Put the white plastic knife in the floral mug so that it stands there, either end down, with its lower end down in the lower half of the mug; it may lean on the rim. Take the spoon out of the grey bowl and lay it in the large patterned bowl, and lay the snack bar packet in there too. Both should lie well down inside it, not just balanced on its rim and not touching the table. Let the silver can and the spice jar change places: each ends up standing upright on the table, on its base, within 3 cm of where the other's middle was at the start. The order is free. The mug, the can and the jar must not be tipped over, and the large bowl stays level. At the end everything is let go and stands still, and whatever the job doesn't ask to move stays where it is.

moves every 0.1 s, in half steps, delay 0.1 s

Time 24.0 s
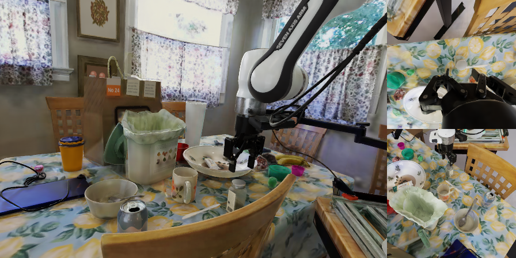C513 R542568414500600500415500447072e599420360

R501614486500490497500
R504618495500490497500
R507610508499492494500
R506584515501494496500
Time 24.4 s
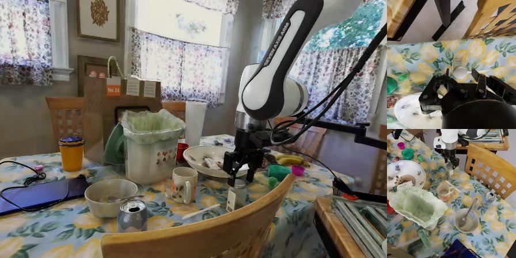C513 R543581410500600500416500445072e590424360

R496560518
R493538515
R491524511
R493518509
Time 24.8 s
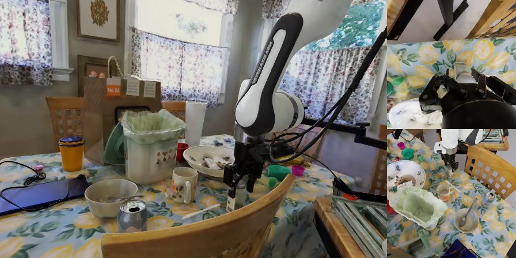C513 R543587411501600501417502444072e583427362

R493514509
R494514508
R494514508
R495516506
R495516506
R495516506
R495516506
R495516506
R497514508
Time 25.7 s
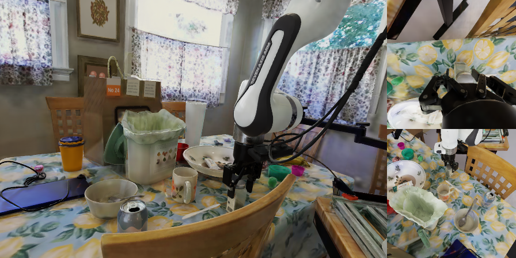C513 R543587412500600501417501444072e582428363

R498512506
R499506504
hold
hold
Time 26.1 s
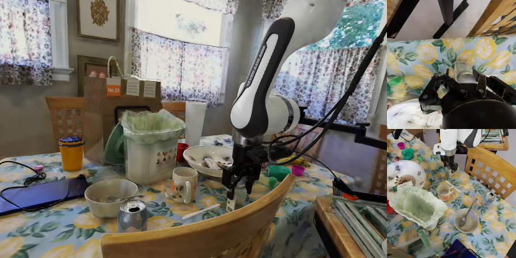C513 R543589413501600501417501444072e580429364

hold
hold
R498498499498500499460
R498498499498500499460
R500498497498500499460
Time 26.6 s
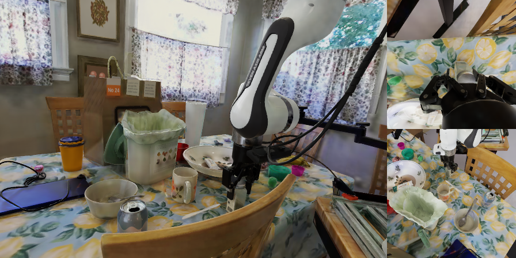C513 R542588413501600501417501444059e580429364

R502498497498500499460
R502500497498500499460
R504500495498500499460
R504478495498500499460
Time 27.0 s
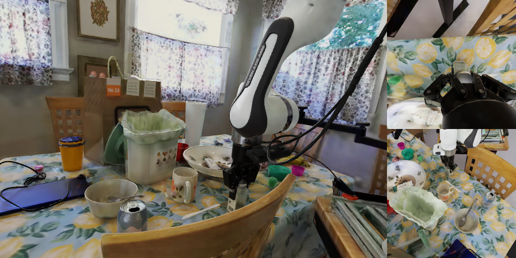C513 R542588413500600501418501443045e581429364

R504456495498500499460
R504434495
R500416490
R501428483
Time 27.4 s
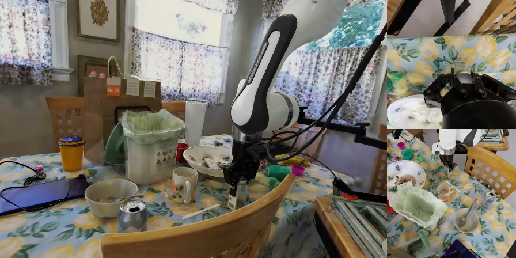C513 R542584415501600502418502442045e583427362

R504448475496504502490
R511470473496504499490
R514484476
R513488480
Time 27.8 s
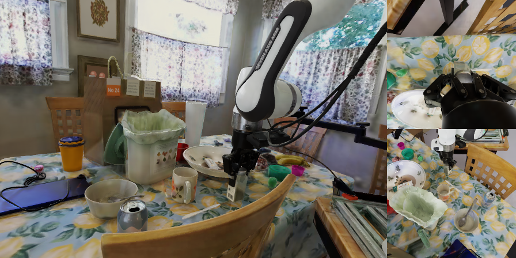C513 R541579415500600501418501442045e588424361

R510488480
R509488482
R509488482
R509488482
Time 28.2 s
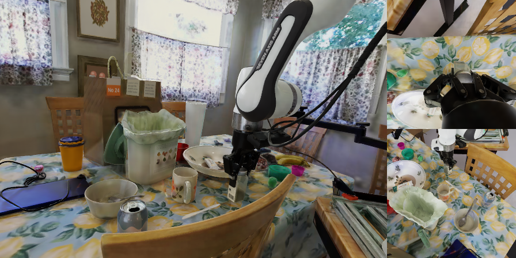C513 R541579415500600501418501442045e589424360

R509488482
R511488483
R507488485
R504490488
R503492492
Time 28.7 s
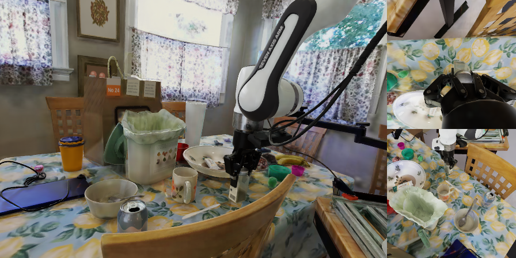C513 R542578413501600500418501443045e589423360

R504494495
R504494495
R502496494
R501496496
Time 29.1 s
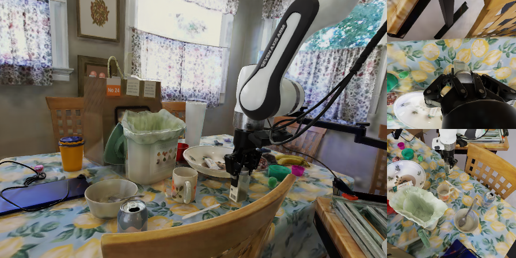C513 R542578413501600500418501443045e590423360

hold
hold
hold
hold
R489500491500494500490
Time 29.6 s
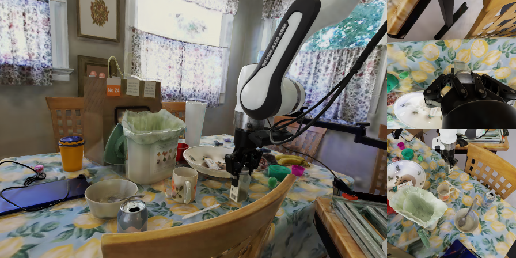C513 R542577413501600500418501443045e591423360

R478502483500486500490
R448508459499466502490
R423512439499448502490
R402514428499434502490
